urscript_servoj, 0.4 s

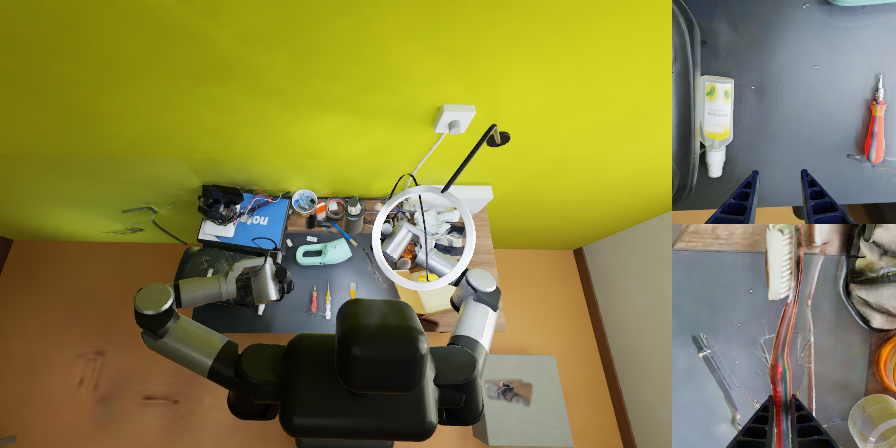R joints -60 -41 60 -85 -55 75 -38, 428 -146 61, 22 2 -97, 7 -100 -1, 11. L joints -63 85 -75 -137 67 69 15, 260 246 151, 14 0 -99, 0 -100 0, 29. Camera 61 57 1308, 36 -1 -93, 2 -100 1
servoj([-1.0424, -0.7181, 1.0527, -1.4919, -0.9666, 1.3054, -0.6581]) # right
rq_move(227) # right
servoj([-1.0969, 1.4850, -1.3003, -2.3935, 1.1631, 1.1982, 0.2631]) # left
rq_move(184) # left

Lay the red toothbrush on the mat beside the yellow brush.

servoj([-1.0499, -0.6531, 1.0750, -1.5616, -0.9637, 1.4019, -0.5399]) # right
rq_move(255) # right
rq_move(183) # left
